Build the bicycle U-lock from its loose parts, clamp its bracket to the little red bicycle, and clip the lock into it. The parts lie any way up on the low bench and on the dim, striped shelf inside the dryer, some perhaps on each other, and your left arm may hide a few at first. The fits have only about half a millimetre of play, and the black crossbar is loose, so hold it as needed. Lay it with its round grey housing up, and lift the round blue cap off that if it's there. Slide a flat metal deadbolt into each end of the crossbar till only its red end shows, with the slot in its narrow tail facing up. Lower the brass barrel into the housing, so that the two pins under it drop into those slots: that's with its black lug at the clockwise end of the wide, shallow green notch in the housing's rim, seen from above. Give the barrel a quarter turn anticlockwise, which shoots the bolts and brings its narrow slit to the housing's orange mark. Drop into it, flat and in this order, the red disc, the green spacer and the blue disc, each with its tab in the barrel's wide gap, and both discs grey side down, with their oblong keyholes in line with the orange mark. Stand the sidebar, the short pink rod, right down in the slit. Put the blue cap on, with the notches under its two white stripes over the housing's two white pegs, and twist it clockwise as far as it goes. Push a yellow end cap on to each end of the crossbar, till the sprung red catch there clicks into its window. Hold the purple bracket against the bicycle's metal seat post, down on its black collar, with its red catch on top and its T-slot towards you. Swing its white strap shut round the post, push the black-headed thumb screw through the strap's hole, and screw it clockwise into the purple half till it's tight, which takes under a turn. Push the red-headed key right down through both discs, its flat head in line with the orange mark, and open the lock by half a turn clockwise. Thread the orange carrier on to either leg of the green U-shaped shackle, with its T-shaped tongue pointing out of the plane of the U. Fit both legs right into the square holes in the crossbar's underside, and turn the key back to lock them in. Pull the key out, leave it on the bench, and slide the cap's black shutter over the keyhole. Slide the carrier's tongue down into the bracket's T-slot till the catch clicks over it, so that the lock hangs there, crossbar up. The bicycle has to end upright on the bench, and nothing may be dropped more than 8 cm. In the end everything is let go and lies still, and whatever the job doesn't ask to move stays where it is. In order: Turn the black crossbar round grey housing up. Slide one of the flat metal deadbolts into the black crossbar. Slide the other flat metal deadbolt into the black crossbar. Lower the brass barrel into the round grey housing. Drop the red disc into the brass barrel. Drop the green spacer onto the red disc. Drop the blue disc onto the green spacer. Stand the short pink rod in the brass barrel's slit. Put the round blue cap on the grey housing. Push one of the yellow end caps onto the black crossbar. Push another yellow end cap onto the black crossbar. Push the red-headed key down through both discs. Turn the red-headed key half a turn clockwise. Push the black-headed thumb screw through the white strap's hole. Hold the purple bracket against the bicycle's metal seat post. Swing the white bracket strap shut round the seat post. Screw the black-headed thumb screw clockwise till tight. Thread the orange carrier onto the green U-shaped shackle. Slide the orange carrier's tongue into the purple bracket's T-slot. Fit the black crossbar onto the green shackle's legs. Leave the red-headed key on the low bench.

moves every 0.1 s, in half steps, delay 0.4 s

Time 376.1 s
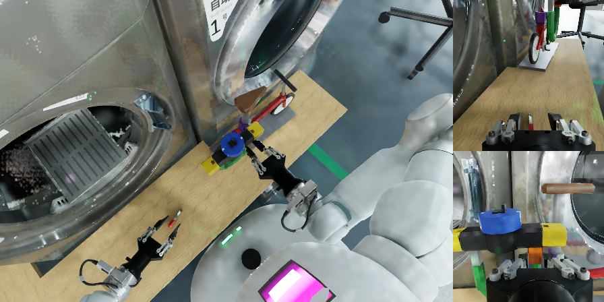C572 R513686318438520576577499564024e627643310 L455721262551546572581501442046e410616151

R500504497 L523466544524516521500
Re516510479 L522472548523518523500
Re518512476 L522478551523520523500e491518535
R499494504 L520482553523520523460e490522539
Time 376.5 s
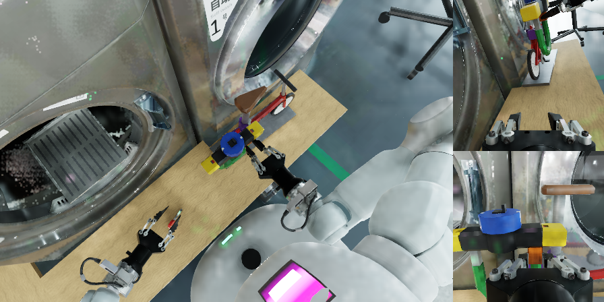C572 R513685318438520576577499563024e629644308 L457711268548542577575526439046e411616148

L520488550521520521460
L522490548521520521466
L519484554523520523485
Re517510478 L522484554521520521500
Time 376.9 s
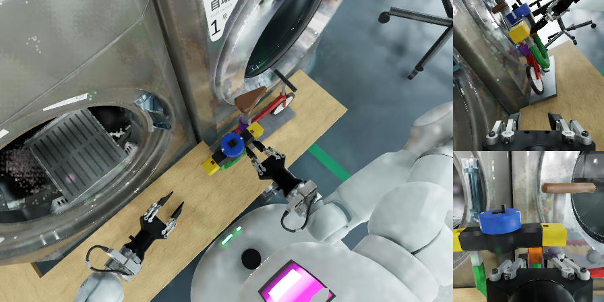C572 R513686318438520576577499564024e631645306 L461705278551537577560549437040e409617154

Re518510476 L521482555521520521500
R499494507 L521482555523522523500
L521482555523522523500e498520551
R501504498 L522482557524522521500e500520551
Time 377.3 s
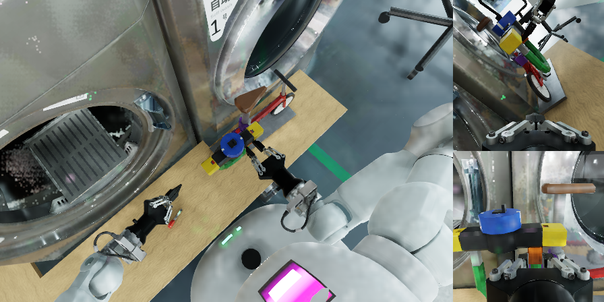C572 R513686318438520576577499564024e631645306 L464702288556534575541568439000e408620163

R501504498e516508479 L526488552523522520500
Re515510476 L530490550521522518500
R499494504 L532484552522522517500
R499498504499502502490 L537486549522524517500
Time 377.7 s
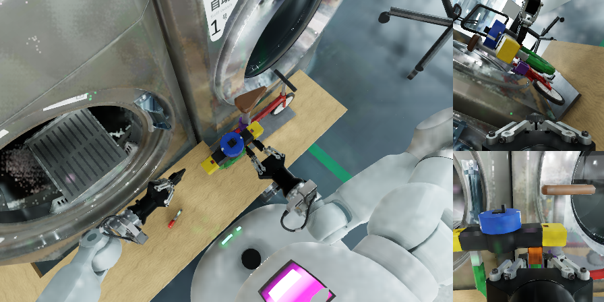C572 R513685318438520576577499564024e633646303 L467698299562532572519583447000e407622173

R500504506 L544488547524526515500
R499502507500504503490 L550486546523528513500
R499504507e512518474 L554490542522528511500
R499504507500502503490e516518469 L558492543520528510500
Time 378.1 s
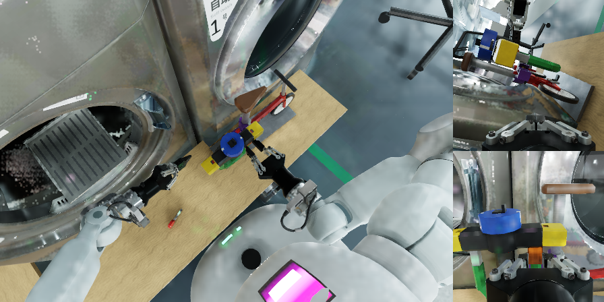C572 R513685318438520576577499563024e634647301 L471695307567530568502591458000e407624183

R501500511500504503490 L558494540516524509500e524500585
R501498508 L542498529509514505500e517486563
R502504504 L537502522506510505500
R503506505499502502490 L531502522506508502500
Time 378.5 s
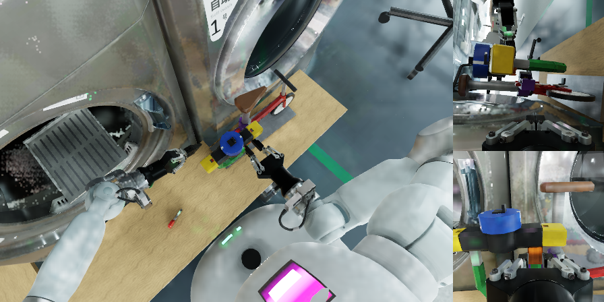C572 R512686319439520577578500562024e635649299 L480693316578526557483596478000e409627197

R502504504e514514472 L534502519504508501500
R500502503e518514468 L523504510e512482537
R502498504 L520502507e511476536
R505498504 L516502512500504503500
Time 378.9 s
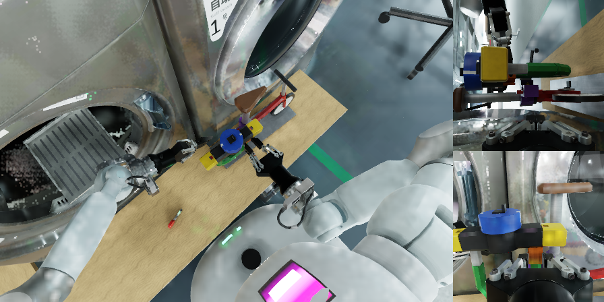C572 R512686321440518578579502561024e635651298 L488692321582526551478597487000e413626209

R504504501 L517496515
R503504500e513508477 L515504510
Re512510474 L515506508e512484529
R502498504 L515506508500502500500e513480530
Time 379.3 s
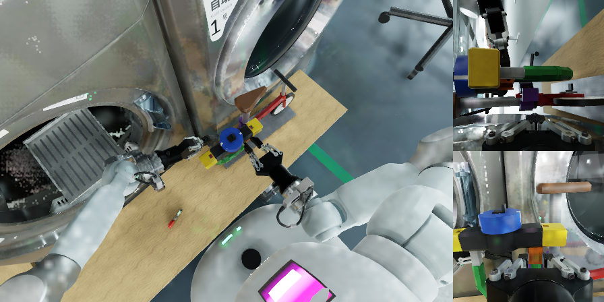C572 R512686321440518578580502560024e637652294 L493694323584525549478597488000e415625215

L515502508
L509496508
Re505506486 L503500503
Re505506486
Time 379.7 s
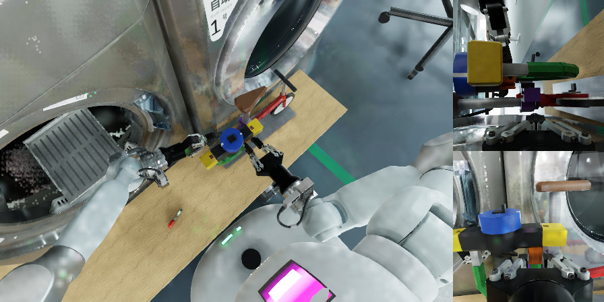C572 R512686321440518578580502560024e638653292 L495694325584525548478597488000e417623218

hold
hold
hold
hold
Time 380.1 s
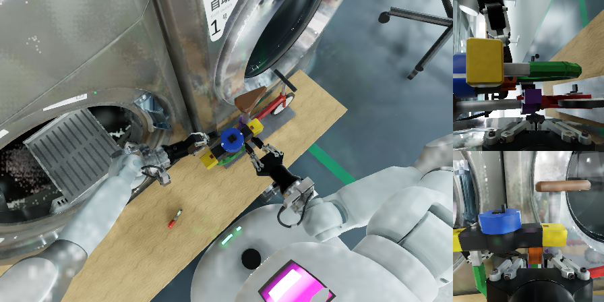C572 R512686321440518578580502560024e639653291 L497694326585525547477597489000e418622221

hold
hold
hold
R497502500 L516504503
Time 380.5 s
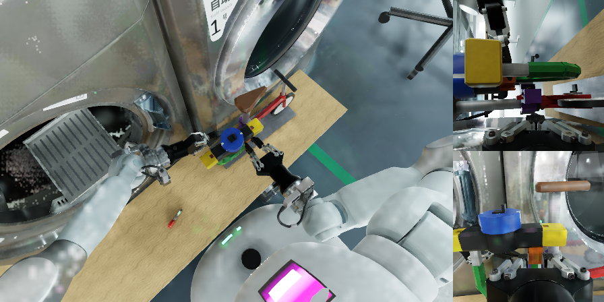C572 R512686321440518578580502560024e639653290 L497694326585525547477597489000e418622221

R499504502 L533506505
R497504503 L538506499500504500500
R496504505e505510483 L535504493
R495506506e504512480 L520502499
R496504510502502501490 L510500498e505488512
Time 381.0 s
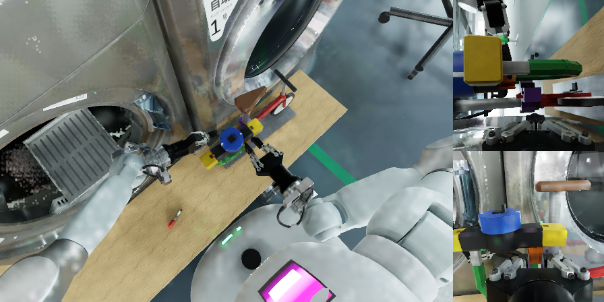C572 R512687321440518578580502560024e639653290 L497694327584525548477597489000e418622221

R498506509 L504500498e504486511
R499510507
R500510506 L504496501
R502510504e506504487
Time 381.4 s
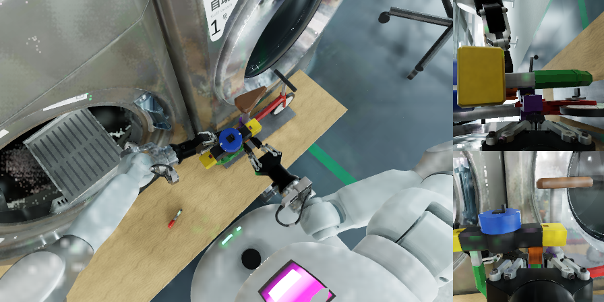C572 R511688322440518578580502561024e640655288 L502695327585525546477597489000e419623223

R500508503e507506483
R499504502
hold
R498504499497500500490 Le503488508
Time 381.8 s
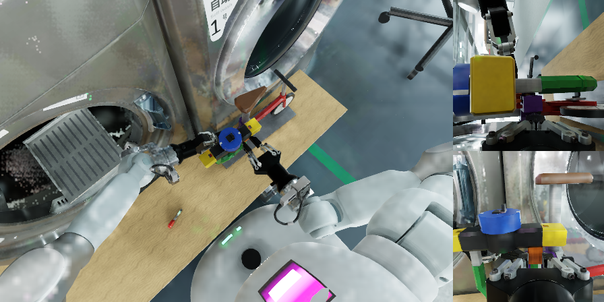C572 R511690323440518578580502560024e640656287 L503695327585526546477597489000e420621225

R497504497 Le503486508
R497506497497500497490
R500510497
R503512500494500498490e506500487
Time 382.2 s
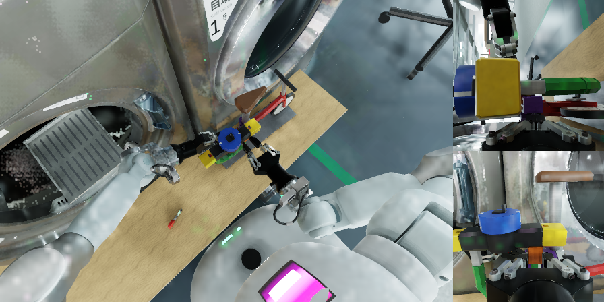C572 R511690323440518578580502560024e640657285 L503695327585525546477597489000e420621225

R503512500e508500488
hold
hold
hold
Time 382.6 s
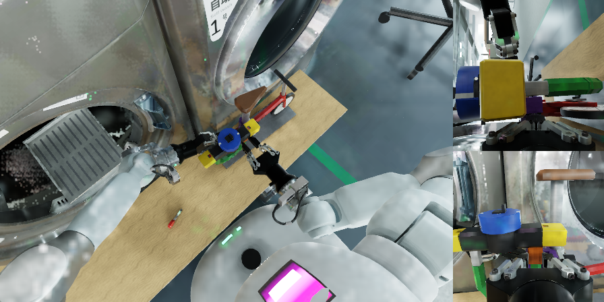C572 R511691323440519578580502560024e640658284 L503695327585526546477597490000e420620226

R501508498
R501514498
R501514498
R501516498
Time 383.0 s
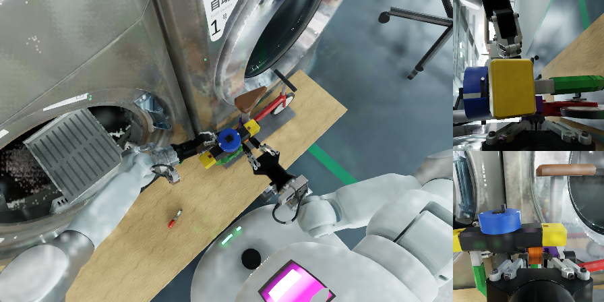C572 R511692323441521578580502561024e641658283 L503695327585525546477597490000e420620226

R501518498498500496490
R501518498
R503520497
R504522495
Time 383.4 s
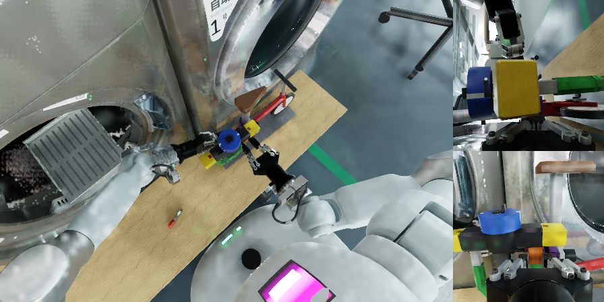C572 R511693323441521578580502560024e641658283 L503695327585525546477597490000e420620226

R504520495
R503516497
R503514497e504502490
R504514495e504502490
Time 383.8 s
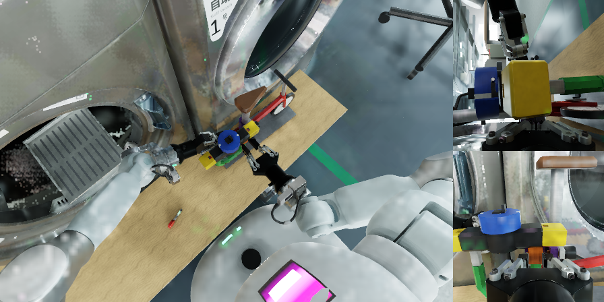C572 R511695323441521578580502560024e640659282 L503695327585525546477597490000e420620226

R503512497
R503512497
R503510497
R503508497
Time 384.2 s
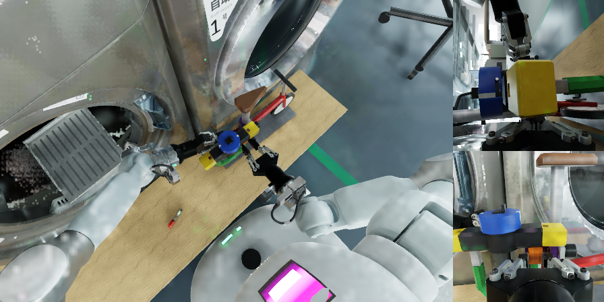C572 R511696323441521578580502560024e640659281 L503695327585525546477597489000e420620226

R503508497
R503508497
R503506497
R501506498
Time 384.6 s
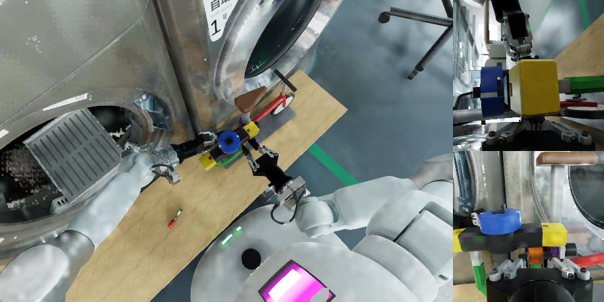C572 R511697323441521578580502560024e640660281 L503695327585525546477597489000e420620226

R501504498
R501504498
R501504498
R501504498
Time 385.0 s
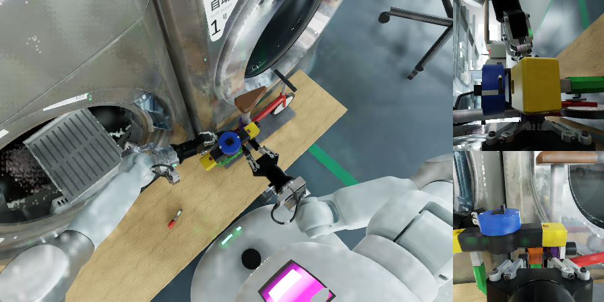C572 R511697323441521578580502560024e641659281 L503695327585525546477597489000e420620226

R501504498
R501504498
R501504498
R501504498
R501504498
R501504498500500500514
R501504498500500500513
R500502500500500500510
R496492505
R496492505
R497494503
R499496502
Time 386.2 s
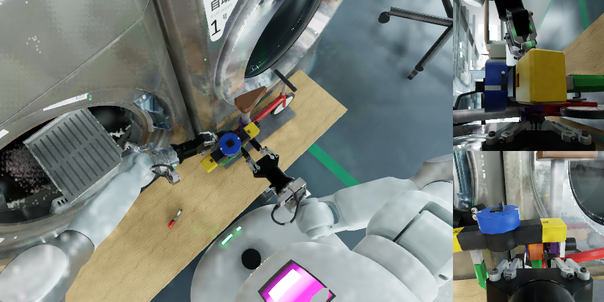C572 R512699322441523577580501560034e641659281 L503695327585525546477597490000e420620226

R508492488 L483496498
R518490476 L467492495
R526496464 L447492491
R530498463 L438490488
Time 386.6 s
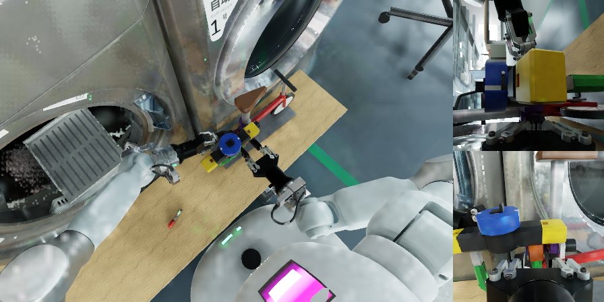C572 R511698323441522578580502560035e641659281 L503695327585525546477597490000e420620226

R530502463 L438490486
R528504468e523480477 L445490487
R524506473e521482473 L454492489e494474492
R513500488 L470496495e502474504
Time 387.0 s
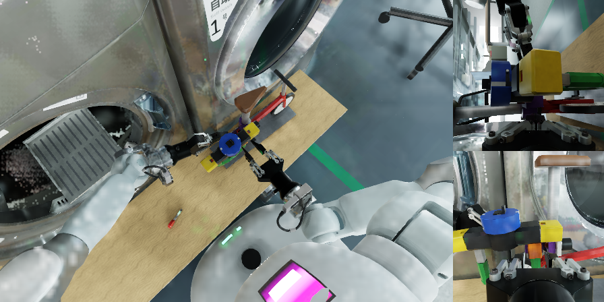C572 R515696318441521578580502560035e643657279 L498694325586525545477597490000e419618224

R503498497 L477496499
L483490498
L480496496
L478498494e502480504
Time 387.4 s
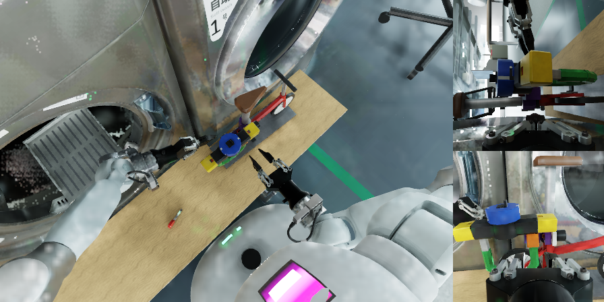C572 R520697312441522578580501560035e646653276 L490692322585525546478597489000e417616221

Re506498487 L478498494e505478507
Re506498484 L483496498
L484492500
L487498497
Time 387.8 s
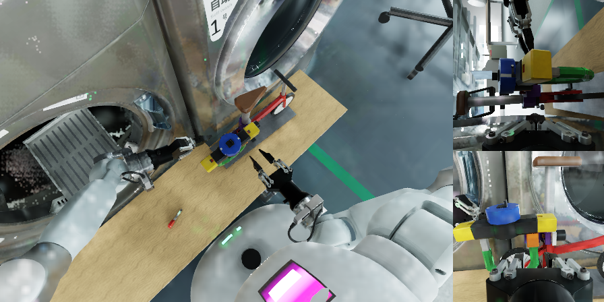C572 R520697312441522578580502560035e647653275 L486691321585525546477597490000e417613221

L490500499e503488505
L493500499e505488507
hold
L500496503
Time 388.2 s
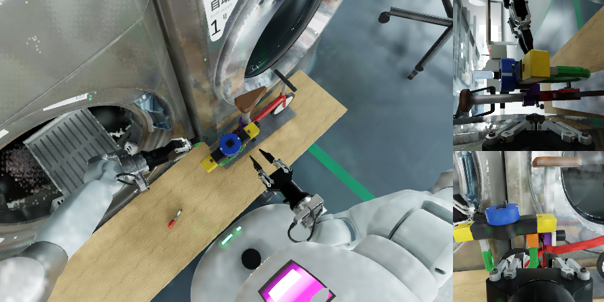C572 R520697312441522578580502560035e647653274 L484690320585525546477597490000e417610222

hold
hold
L500500500498500499536
L500500500498500499536
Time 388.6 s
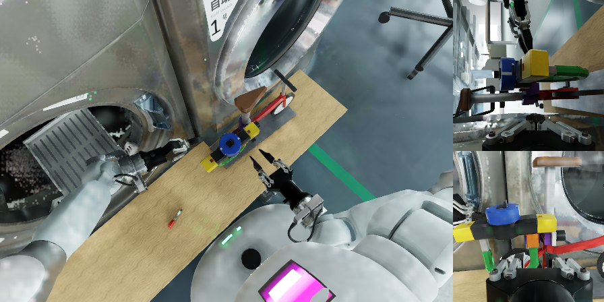C572 R520697312441522578580502560035e647653274 L483690320585525546477597489000e417609222

L499500502500500500529
L500500500500500500511
hold
hold
hold
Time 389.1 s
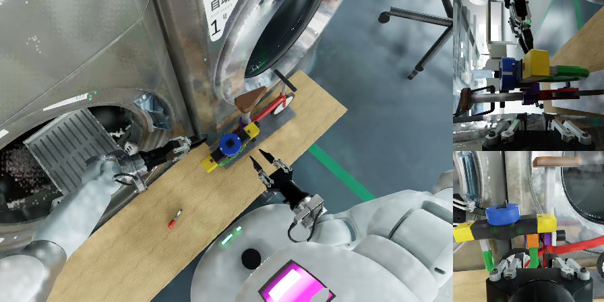C572 R520697312441522578580502560035e647653274 L483690320585525546477597489030e418609222

hold
hold
hold
hold
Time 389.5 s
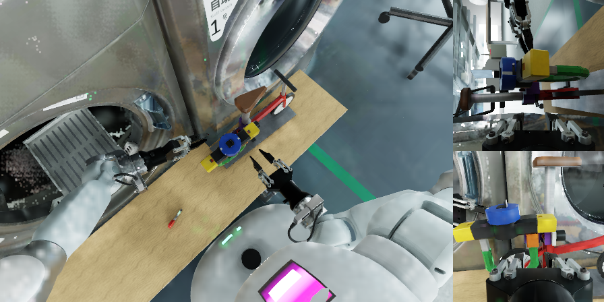C572 R520697312441522578580502560035e647653274 L483690320585525546477597489036e418609222

hold
hold
hold
hold
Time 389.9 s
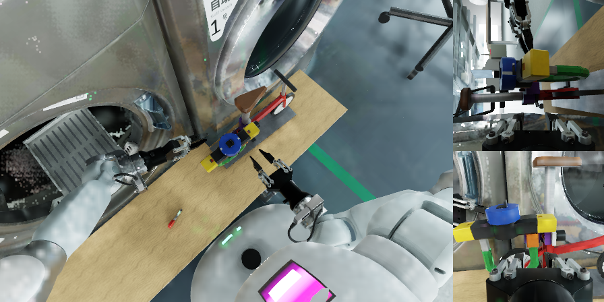C572 R520697312441522578580502560035e647653274 L483690320585525546477597489036e418609222

hold
hold
hold
hold
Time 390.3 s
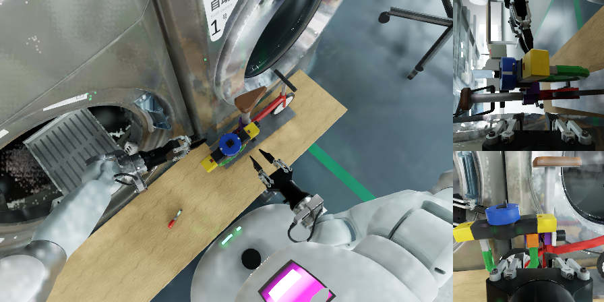C572 R520697312441522578580502560035e647653274 L483690320585525546477597489036e418609222

hold
hold
hold
hold
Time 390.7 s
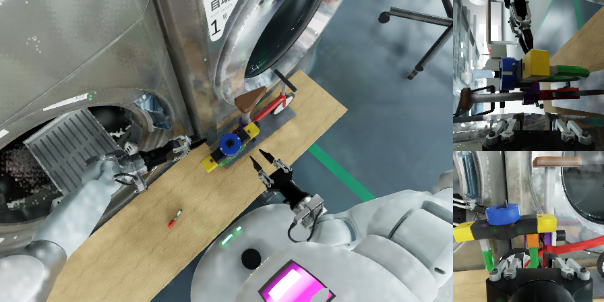C572 R520697312441522578580502560035e647653274 L483690320585525546477597489036e418609222

done
